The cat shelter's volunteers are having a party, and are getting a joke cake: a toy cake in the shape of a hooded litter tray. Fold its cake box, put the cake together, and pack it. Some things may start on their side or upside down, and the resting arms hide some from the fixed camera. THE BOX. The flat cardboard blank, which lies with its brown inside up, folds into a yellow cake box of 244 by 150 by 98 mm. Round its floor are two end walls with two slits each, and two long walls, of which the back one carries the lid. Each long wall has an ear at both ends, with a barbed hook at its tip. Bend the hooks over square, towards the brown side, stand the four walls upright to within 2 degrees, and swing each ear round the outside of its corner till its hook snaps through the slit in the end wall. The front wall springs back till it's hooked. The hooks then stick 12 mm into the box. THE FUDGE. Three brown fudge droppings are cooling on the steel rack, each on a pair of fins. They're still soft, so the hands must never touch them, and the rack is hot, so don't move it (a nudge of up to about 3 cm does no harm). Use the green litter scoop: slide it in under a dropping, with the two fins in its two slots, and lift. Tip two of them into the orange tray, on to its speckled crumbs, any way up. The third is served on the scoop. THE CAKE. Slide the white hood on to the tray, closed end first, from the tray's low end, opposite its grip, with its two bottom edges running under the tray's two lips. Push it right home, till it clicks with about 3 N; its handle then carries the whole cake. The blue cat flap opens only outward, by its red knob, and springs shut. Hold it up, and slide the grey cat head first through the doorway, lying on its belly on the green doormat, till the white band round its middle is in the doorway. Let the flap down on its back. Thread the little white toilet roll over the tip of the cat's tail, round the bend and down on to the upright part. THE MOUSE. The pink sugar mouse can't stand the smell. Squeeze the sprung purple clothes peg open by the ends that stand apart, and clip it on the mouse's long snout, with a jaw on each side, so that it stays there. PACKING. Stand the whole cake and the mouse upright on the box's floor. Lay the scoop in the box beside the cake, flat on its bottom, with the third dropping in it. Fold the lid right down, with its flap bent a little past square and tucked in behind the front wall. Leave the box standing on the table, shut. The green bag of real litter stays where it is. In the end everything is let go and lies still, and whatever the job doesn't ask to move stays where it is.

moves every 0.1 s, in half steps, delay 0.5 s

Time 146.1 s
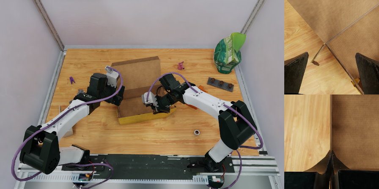C559 R512718350434574488482500598002 L462710375535566566589497455087

L500490502508498497500
L500490500508498497500
L500492500508498497500
L500492500508498497500
L500490500508498497500
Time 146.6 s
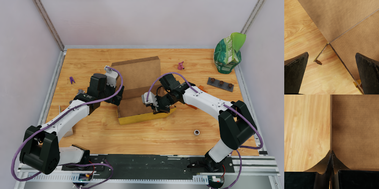C559 R512718350434574488482500598002 L461710375532566568591499458087

L500492500508498497500
L500492500508498497500
L500490500508498497500
L500492500508498497500
L500492500508498497500
L500490500508498497500
L500492500508498497500
L500492500508498497500
L500492500508498497500
L500492500508498497500
L500492500508498497500
L500490502508498497500
L502490504506498498500
L502494504
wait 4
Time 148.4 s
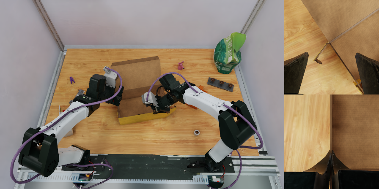C559 R512718350434574488482500598002 L461709375533564570591499459087

L502504502
L500510502
L500520502
L500532500
L500540502
L502542504
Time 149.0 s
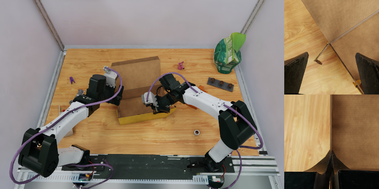C559 R512718350434574488482500598002 L461709375532563570591499459087

L502538504
L502532504
L502522504
L502516504
L504516498
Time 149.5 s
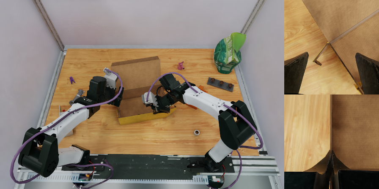C559 R512718350434574488482500598002 L461712375532563571591499459087

L505516492
L509518481496500502495
L512516475496500502495
L510512477496500502495
L509504481498498500490
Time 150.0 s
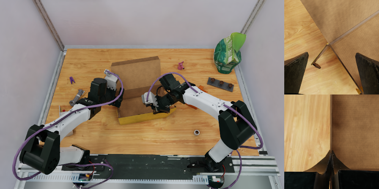C559 R512718350434574488482500598002 L461715376533562572591499459087

L511502481498500498495
L515504479498500498491
L520504477
L517504481
L515504483
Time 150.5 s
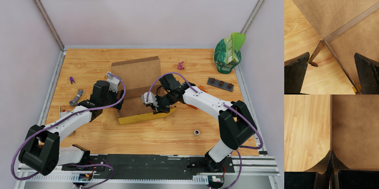C559 R512718350434574488482500598002 L463716373531563571592501460080

L511504487
L507504488
L505504490
L503504492
L505504492
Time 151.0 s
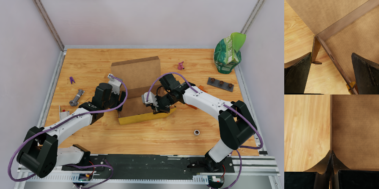C559 R512718350434574488482500598002 L465716371531562572592501460072

L505504490
L505504490
L505504490
L505504492
L505504492
L503504492
L503504492
L503504492
L503504492
L503504492
L503504492
L500504494
L500506494
L498506496
L498506496
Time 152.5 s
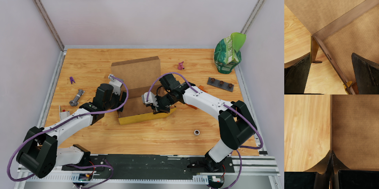C559 R512718350434574488482500598002 L466716370531562572592500460072

L498506496
L498506496
L500506496
L500506496
L498506496
L498506496
L498506496
L500506496
L498506496
L498506496
L500506496
L502504494496502502493
L504506494496502502493
L504506494496502502491
L504504494
L504504494496502500492
L504504494498504500495
L504504496498504500491
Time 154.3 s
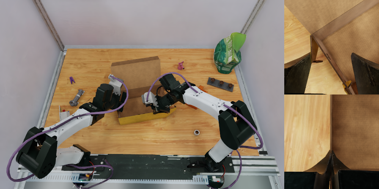C559 R512718350434574488482500598002 L466716370531562572592500460066

L504504496498504500494
L504504496498504500491
L502504498498502500494
L502504500498502500490
L502504500498502500493
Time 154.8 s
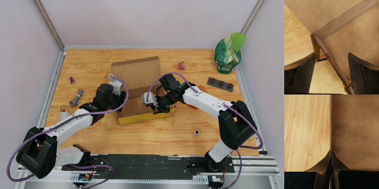C559 R512718350434574488482500598002 L466716370531562572592500460058

L502504502498502500489
L502504502498504500493
L502504502498504500492
L504504502
L506504502
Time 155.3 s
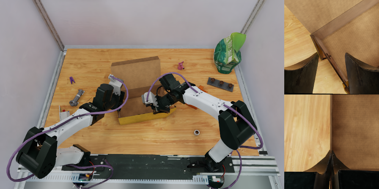C559 R512718350434574488482500598002 L466716370531562572592500460044

L506504502
L506504502496504500493
L506504502496504500493
L506504502496504500493
L502504504498504502486
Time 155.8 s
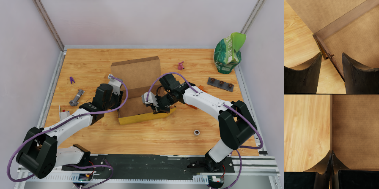C559 R512718350434574488482500598002 L465716370530562572592501461036

L502504504498502502493
L502504504498502502493
L502504504498504502493
L502502504
L502504504
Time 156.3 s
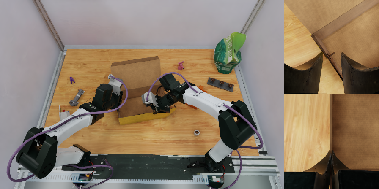C559 R512718350434574488482500598002 L466716370531562572592499460032

L502504504
L502502504
L504504502
L504504502498504502520
L504504502498504502520
L502504504498504502517
L497502508
L495500510
L495500512
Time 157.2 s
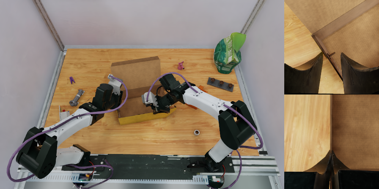C559 R512718350434574488482500598002 L466716370531562572592499461032

L493498512502498506500
L493498512504498506500
L493498512504498506500
L493492514504498504500
L493486514504498504500
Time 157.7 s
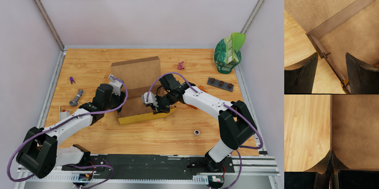C559 R512718350434574488482500598002 L467717369534563570591497458050

L493474514504498504500
L493460516504498504500
L495444518506498502500
L497434520508498503500
L495440516508498503500
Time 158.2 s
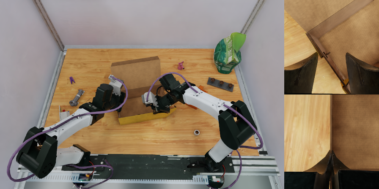C559 R512718350434574488482500598002 L467717368534564569591497458050

L493450514508498503500
L491464513508496503500
L491472513508496503500
L493474516508498503500
L495472518508496503500
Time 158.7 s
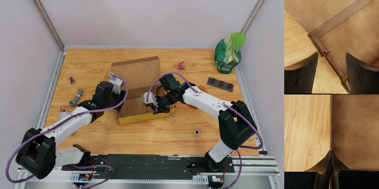C559 R512718350434574488482500598002 L467712369534565568591497458050

L495470518510496503500
L497470520510498501500
L497470520510496501500
L497470520510498501500
L497470520510496501500
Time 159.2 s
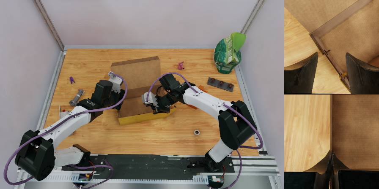C559 R512718350434574488482500598002 L467711368533566567591497458050

L495470520510496501500
L495470520510496501500
L497470520510496501500
L497470520510496501500
L497470520510496501500
L497470522510496501500
L497470522510496501500
L497472520510498501500
L495480516508498501500
L495482514508498503500
L495482514508498501500
L495482514508498501500
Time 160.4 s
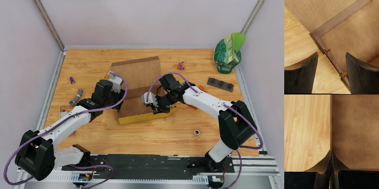C559 R512718350434574488482500598002 L467711368533566567591497458050

L495482514508498501500
L495482512508498501500
L497482512508498503500
L495482514508498503500
L495484514508498501500
L495484514508498501500
R500500500502500500522 L495484514508498501500
R500500500502500500522 L495484514508498501500
R500500500502500500520 L495484514508498501500
R493480512508500505500 L495484514508498501500
R489470517511500509500 L495484512508498503500
R487470517511500509500 L497484512508498503500
R487470517511500509500 L497484512508498501500
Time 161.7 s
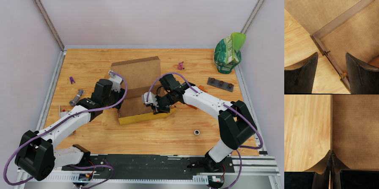C559 R513719349435575487482502598012 L467710368534565568591497458050

R487470517511500509500 L495484514506496500500
R487470517511500509500 L495484514506496500500
R487460517509500509500 L497484512506498500500
R487452517509500509500 L497484512506498500500
R487432517509500509500 L497484512506498500500
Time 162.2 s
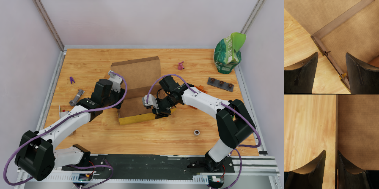C559 R514722348437576485482505598023 L467710368534565568590498457050

R485414517509500509500 L497484512506498500500
R483404519511500511500 L497484512506498500500
R485402515511500511500 L497486512506498500500
R491414511508504507506 L497490508
R493422512506508504506 L498494506
R497424514500520498510 L498494506
R501424516494530494506 L498496506
R505426518491540489510 L498496506
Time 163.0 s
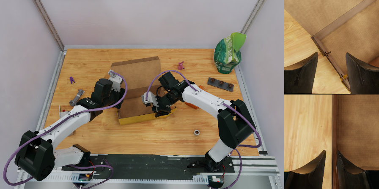C559 R513716349437576484482506598023 L467709369534564569590498457050

R507430518487546485506 L498496504
R511444517483550483510 L498496504
R511450515483552481506 L498496504
R511460515481554481510 L498496504
R511464515483554481506 L498496504
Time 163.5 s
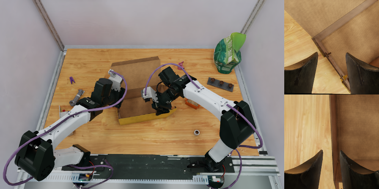C559 R514708350440579486491511599035 L467708369534564569590498457050

R511464517485556483510 L498496504
R509464519487556483506 L500498504
R509466519487556483510 L500498504
R509466521489558483507
R511470521491558483510
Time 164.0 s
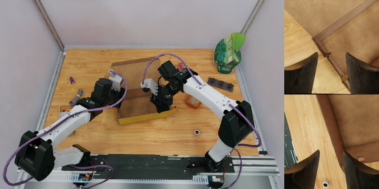C559 R517704351448585491518521596047 L467708369534564569590499457050

R511470521493560484506
R511470523495560486510
R510470525497560486507
R510472525497562486510
R508474525499562486506
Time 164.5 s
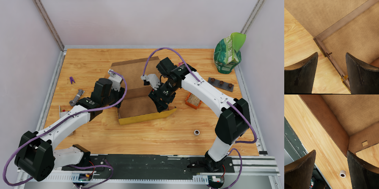C559 R520703352458591495548527584061 L467708369533564569591499458050

R510476527501562486510
R512478527503562486507
R512478529505562488509 L504494496498504502500
R512478531507564488505 L509486491498510502500
R512480531509564489505 L519470481496522506493
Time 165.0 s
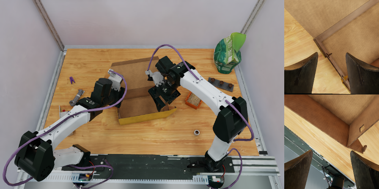C559 R523702353471596499577524560076 L467708370533563570591499458050

R514482533509566489500 L528466466490532507493
R516484535511566489500 L537470452485544511489
R516488535511566489500 L542478441483552511494
R518490535513568487500 L547498429481558513491
R520494535515568487500 L549512425479560513495
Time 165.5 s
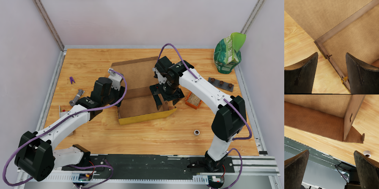C559 R526703354481598503592517535086 L467706371534562571590500457050

R522500533517568487500 L549520425477562513492
R524506532517568487500 L551524427479562511495
R526514530517566487500 L553532427479562509494
R524516532519564489500 L553540425479562509500
R518514533521554491500 L553546425480564507500
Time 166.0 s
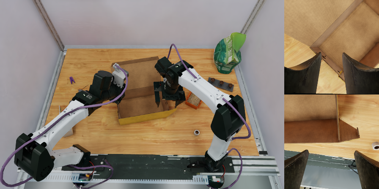C559 R528705356494599508600507499087 L473696367547564561577504436034

R512508535522544495500 L551546429482562503500
R506498536522530497500 L540540438484548501500
R502490534522520501500 L534540444484542499500
R500482532520514501500 L530544446484536501500
R500482530518510503500 L525550450484532501500
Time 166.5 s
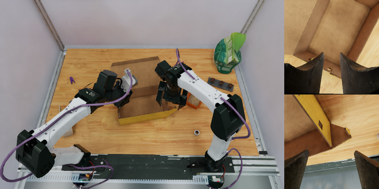C559 R532710356506599509595497471087 L481697360559569542556503417028

R500478528516510503500 L523552449484530501500
R500478528516508503500 L519548453484526501500
R500478528516508503500 L517550455484522501500
R500478526516508503500 L515550457484520501500
R500478526516508503500 L515552457484520501500
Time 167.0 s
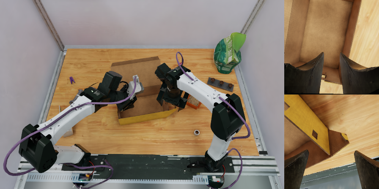C559 R533713357511599511591495459087 L487701355567570526534502406028

R500478526516508503500 L513550457484520501500
R500478528516508503500 L511544461484516501500
R500478528516508503500 L509540460484514501500
R500478526516506503500 L506536462484512503500
R500478524514506503500 L504534462484512503500
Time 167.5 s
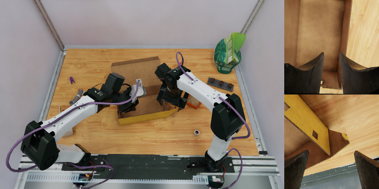C559 R533713357511599511591495458087 L489703353569569520527502404028

R501480522514506503500 L504534462484510503500
R501478522514506503500 L502534462484510503500
R501478522514504503500 L502534462484510503500
R501478522514504503500 L502534462484510503500
R501478520514504503500 L502534462484510503500
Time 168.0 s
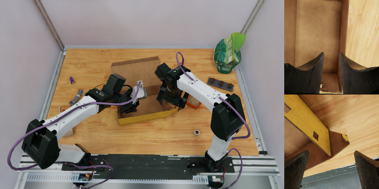C559 R533713358511599512590495458087 L490705353570569518523502403028

R501478520512504503500 L502534462484508503500
R501478520512504503500 L502534462482508503500
R501478520512504503500 L502530466484508503500
R501478520512504503500 L502524474486506501500
R501478520512504503500 L500522476488506501500
R499478520512504503500 L500522476488504501500
R497480518512504505500 L500522476488504503500
R495482514510502505500 L500522476488504503500
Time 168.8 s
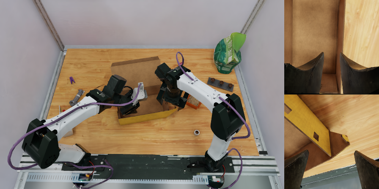C559 R533713358511599512590495457087 L491706351570569516521500402028

R495486510508502505500 L499522478488504503500
R497488508506502502500 L500522476488504503500
R498490506 L500522476488504503500
R498490506 L500522476488504503500
R498490506 L499522478488504503500
